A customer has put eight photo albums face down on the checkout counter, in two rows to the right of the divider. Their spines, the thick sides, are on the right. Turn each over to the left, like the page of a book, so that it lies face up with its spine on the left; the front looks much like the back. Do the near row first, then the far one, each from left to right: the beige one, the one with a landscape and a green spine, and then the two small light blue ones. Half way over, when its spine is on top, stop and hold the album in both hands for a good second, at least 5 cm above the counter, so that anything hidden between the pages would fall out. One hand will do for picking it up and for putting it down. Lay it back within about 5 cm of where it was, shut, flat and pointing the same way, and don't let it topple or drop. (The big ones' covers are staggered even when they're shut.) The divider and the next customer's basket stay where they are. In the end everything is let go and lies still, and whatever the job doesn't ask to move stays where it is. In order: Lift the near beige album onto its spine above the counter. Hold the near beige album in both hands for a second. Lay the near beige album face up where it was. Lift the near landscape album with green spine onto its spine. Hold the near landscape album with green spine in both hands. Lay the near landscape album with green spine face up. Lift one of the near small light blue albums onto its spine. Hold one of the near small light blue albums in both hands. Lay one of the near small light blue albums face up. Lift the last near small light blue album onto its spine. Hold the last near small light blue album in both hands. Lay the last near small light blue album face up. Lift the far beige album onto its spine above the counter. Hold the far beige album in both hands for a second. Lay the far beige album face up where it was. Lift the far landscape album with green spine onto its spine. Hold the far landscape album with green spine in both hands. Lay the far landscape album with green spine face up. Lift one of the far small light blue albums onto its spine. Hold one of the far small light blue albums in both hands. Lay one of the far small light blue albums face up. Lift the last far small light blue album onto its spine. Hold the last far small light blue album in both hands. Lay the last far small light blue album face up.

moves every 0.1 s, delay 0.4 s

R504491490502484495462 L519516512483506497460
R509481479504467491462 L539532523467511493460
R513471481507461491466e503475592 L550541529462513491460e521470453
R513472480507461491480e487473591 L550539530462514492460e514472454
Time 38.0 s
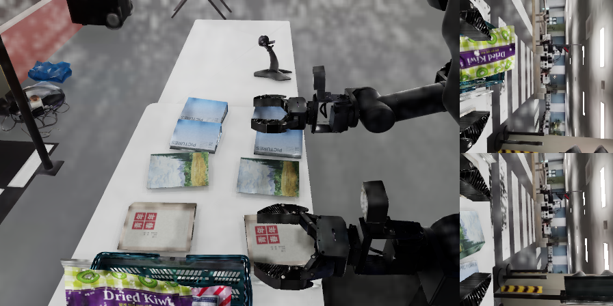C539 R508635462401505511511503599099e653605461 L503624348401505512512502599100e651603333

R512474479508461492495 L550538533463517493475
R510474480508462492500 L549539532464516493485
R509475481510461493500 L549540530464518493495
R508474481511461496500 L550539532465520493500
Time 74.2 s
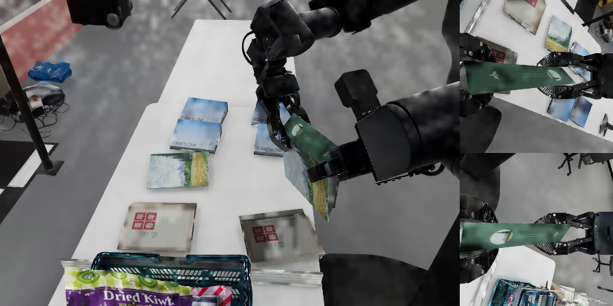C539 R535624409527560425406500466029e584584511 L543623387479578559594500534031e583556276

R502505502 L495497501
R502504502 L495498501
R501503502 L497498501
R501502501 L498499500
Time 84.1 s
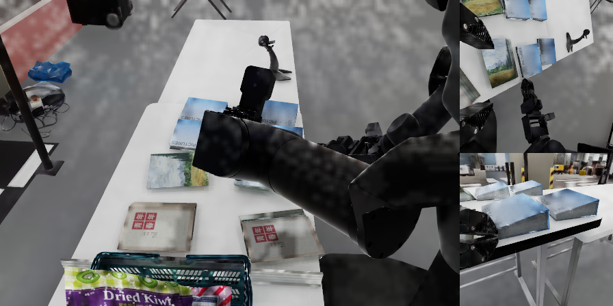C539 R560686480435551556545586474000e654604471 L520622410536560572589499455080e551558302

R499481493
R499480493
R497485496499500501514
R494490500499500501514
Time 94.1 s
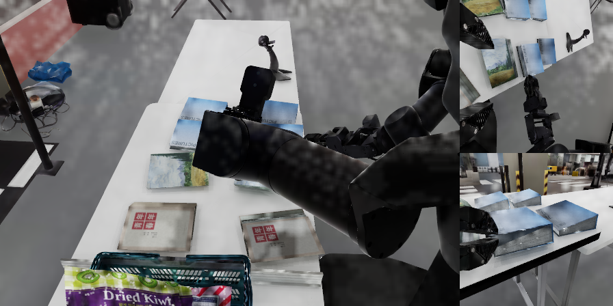C539 R555676480437551559543586472012e649607472 L520622410536560572589499455080e551558302

hold
hold
hold
hold
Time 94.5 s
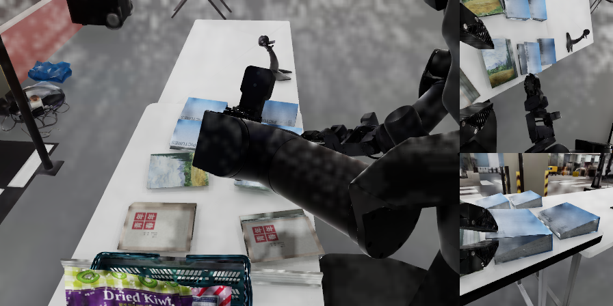C539 R554675480437551559543586472013e649607471 L520622410536560572589499455080e551558302

R498500505496493505515
R497499510492486510515
R499499518493486509511
R496500517494488508500
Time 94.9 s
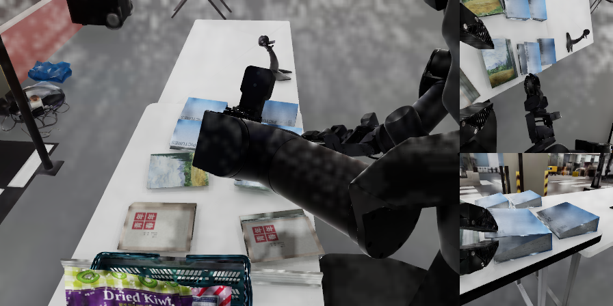C539 R554676480437551559543586472013e651605474 L520622410536560572589499455080e551558302

R490503513497494505500
R488507512
R491505504500500500473
R496501501500500501473
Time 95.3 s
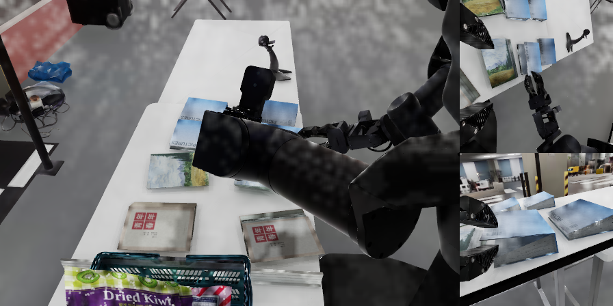C539 R552676482422547542537588470026e657599482 L520622410536560572589499455080e551558302

R501500498500500500481
R505503497499500499488
R505498497499500499488
R505494496499500499489
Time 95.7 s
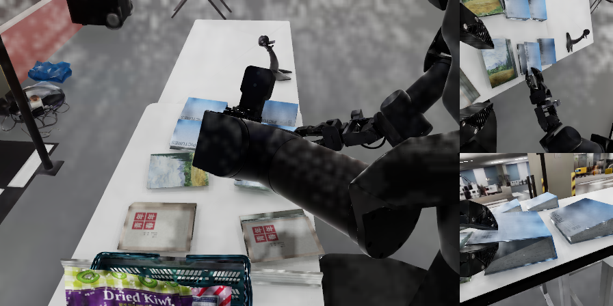C539 R548677486419545539535589471012e657597487 L520622410536560572589499455080e551558302

R502487494509495497490
R501482491519490495490
R498480487522487496493e489503508
R498481486522486497500e489503508
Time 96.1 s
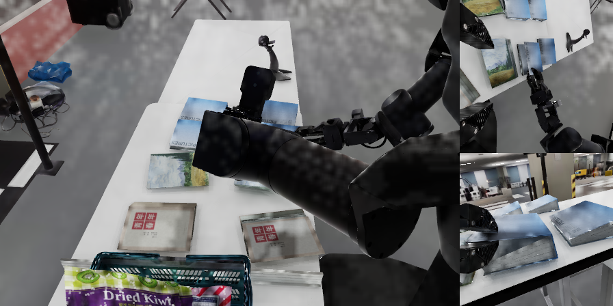C539 R549675486419544539535589471010e657597487 L520622410536560572589499455080e551558302

R498481489524485500500
R497481489526482502500
R497481489526481503498
R497481491526482503498
